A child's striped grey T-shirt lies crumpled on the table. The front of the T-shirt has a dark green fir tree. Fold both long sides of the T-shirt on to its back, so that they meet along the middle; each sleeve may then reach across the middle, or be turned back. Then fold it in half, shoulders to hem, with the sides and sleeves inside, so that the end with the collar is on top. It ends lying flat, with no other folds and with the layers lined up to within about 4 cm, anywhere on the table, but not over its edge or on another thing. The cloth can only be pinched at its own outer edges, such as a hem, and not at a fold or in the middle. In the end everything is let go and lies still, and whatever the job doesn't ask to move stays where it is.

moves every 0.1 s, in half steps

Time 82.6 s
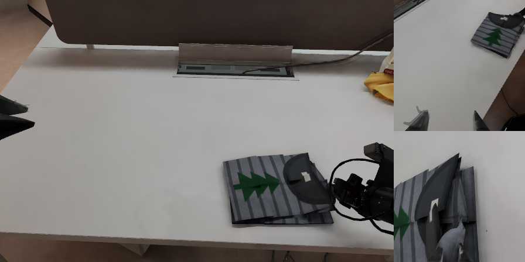C545 R568640349461558571581559497012 L438582341571554545555499416036

R502492504506498498490
R502492504
R500492504
R500492504
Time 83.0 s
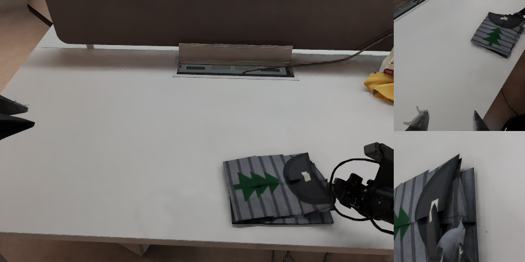C545 R568640349461558572581558497012 L438582341571554545555499416036

R500494504
R500496502
hold
hold
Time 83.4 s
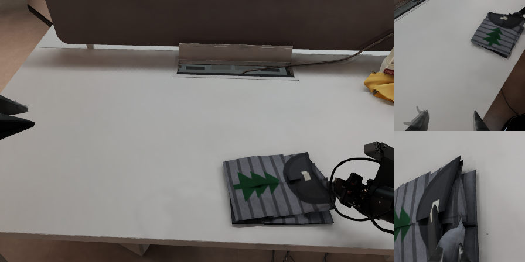C545 R568639349461557572581558499012 L438582341571554545555499416036

hold
hold
hold
hold
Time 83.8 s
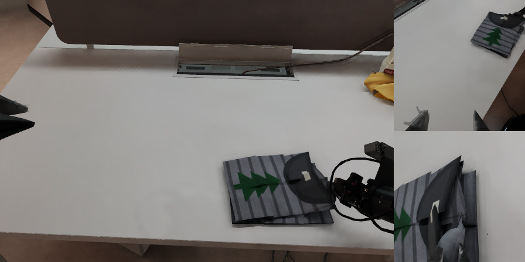C545 R568639349461557572581558499012 L438582341571554545555499416036

hold
hold
R500500500500500500526
R500500500500500500526
R500500500500500500518
